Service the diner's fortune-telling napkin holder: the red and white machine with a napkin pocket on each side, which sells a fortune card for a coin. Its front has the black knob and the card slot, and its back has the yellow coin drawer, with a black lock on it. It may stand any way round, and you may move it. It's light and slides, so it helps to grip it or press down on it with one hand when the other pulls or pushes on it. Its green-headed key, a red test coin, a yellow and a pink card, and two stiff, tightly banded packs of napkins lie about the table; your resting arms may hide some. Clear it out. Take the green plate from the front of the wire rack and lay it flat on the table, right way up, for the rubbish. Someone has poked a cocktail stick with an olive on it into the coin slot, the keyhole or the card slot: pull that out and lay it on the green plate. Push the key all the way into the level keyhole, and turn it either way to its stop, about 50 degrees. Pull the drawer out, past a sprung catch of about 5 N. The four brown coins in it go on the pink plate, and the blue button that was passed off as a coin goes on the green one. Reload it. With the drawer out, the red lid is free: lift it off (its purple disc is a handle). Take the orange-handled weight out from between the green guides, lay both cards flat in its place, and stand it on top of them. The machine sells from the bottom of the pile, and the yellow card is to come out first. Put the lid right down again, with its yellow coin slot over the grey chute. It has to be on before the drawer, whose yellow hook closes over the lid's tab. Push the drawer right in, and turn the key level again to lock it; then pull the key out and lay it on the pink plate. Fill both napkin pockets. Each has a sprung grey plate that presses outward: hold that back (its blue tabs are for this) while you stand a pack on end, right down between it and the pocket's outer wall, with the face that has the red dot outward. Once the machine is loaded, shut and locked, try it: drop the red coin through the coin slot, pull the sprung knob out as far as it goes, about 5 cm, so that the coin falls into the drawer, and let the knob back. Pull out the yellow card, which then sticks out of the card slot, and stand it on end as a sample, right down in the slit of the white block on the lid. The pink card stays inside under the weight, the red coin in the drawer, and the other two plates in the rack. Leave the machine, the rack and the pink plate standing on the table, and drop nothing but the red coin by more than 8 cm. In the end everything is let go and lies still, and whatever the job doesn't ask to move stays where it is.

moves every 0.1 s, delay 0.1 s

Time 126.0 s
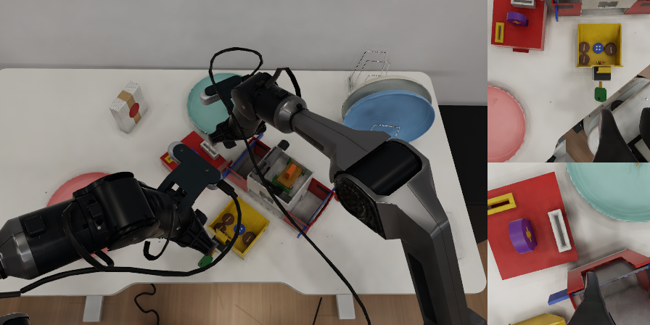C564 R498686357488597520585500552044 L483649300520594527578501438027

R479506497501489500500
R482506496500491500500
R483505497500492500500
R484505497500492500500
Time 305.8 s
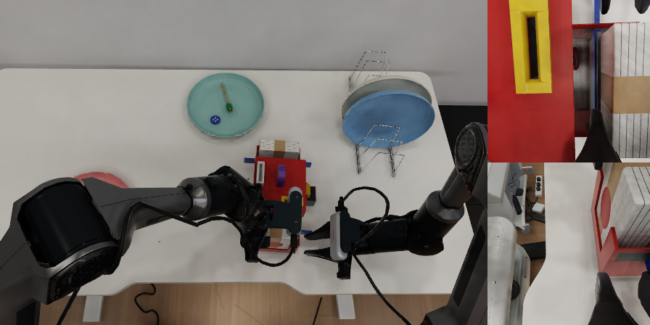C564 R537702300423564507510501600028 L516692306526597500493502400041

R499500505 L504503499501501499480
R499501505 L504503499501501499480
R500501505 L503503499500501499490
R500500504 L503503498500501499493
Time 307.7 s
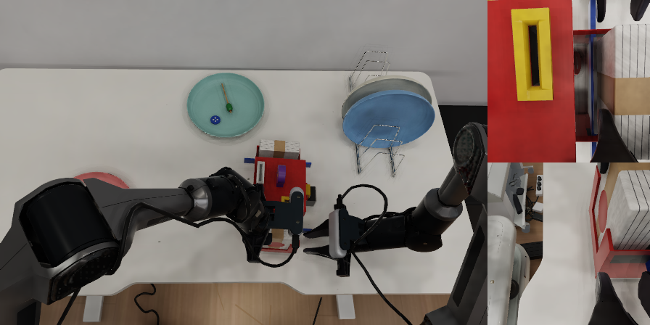C564 R537702301424564506508501600028 L517692306527596501493503400028

L499459500
L499468501
L498471501
L498472501
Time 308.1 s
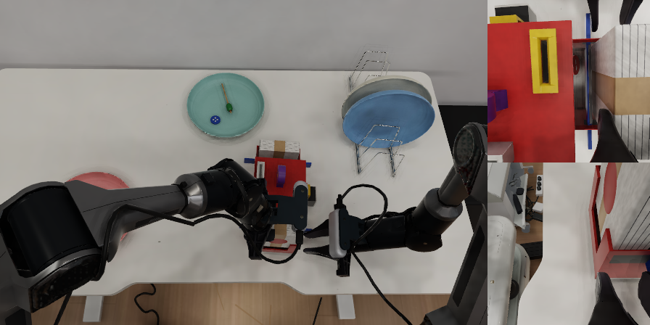C564 R537702301424564506508501600028 L518684305527596501492503400028

L498470501
L498475501
L498477502
L498478502
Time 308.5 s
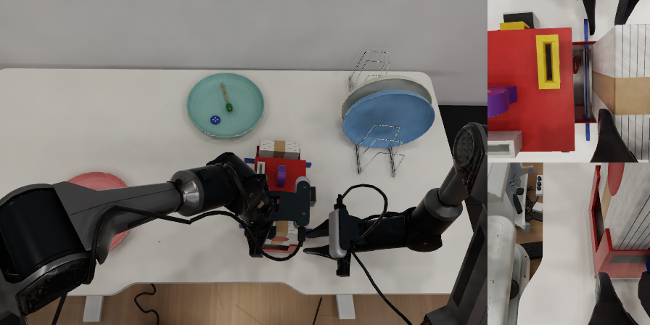C564 R537702301424564506508501600028 L518680305527596501492503400028

L498477502
L498477502
L498478502
L498478502
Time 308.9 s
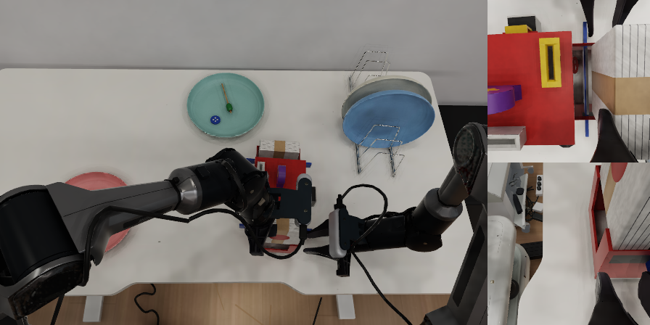C564 R537702301424564506508501600028 L518677305527596500492503400028

L497480502
L497483503
L497485504
L498486505
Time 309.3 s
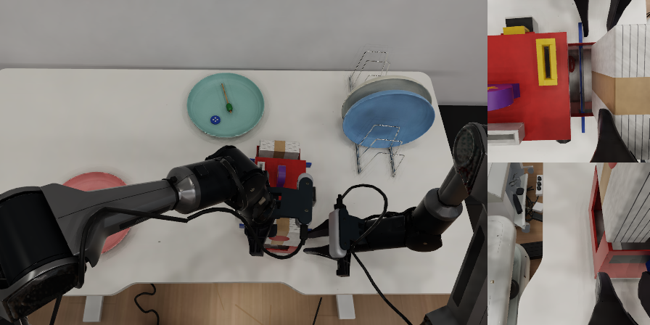C564 R537702301424564506508501600028 L517675304526597499491501400028

L498486504
L498489504
L498494503
L498498502
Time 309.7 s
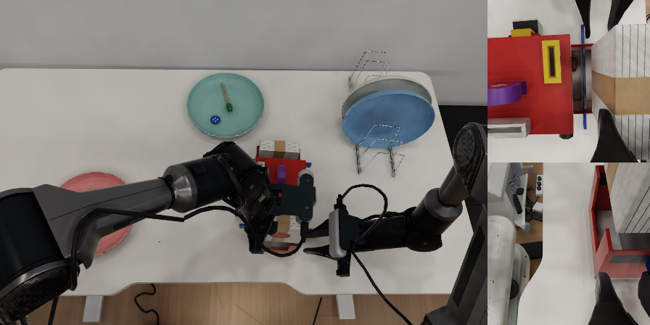C564 R537702301424564506508501600028 L517672305527596500491503400028

L499499502
hold
hold
hold
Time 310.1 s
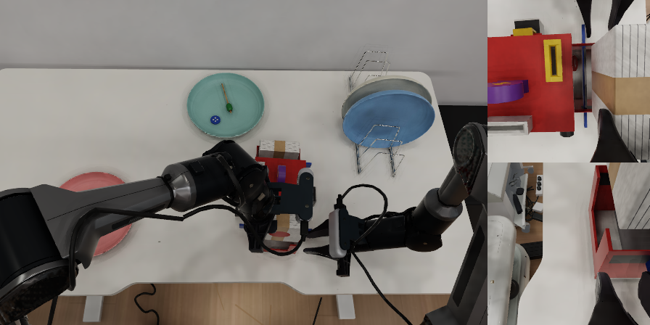C564 R537702301424564506508501600028 L517671305526596501492503400028

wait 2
R499500496 L485501502
R499500492 L470502503
R499500492 L470503502
R499500489 L468504502
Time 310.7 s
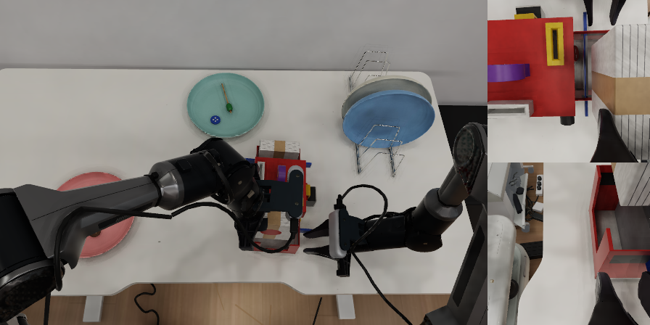C564 R537702301424564506508500600028 L511671306526597501493503400028

R499500486 L465503501
R499500488 L472503500
R498500487 L470504501
R498500486 L467504501
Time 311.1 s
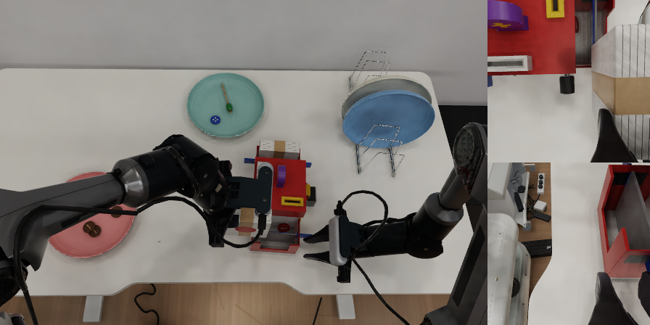C564 R537702298424565506507499600028 L500671307526597501493503400028

R498500487 L472503500
R504495485 L470503500
R511489483 L466503501
R511489485 L472504499
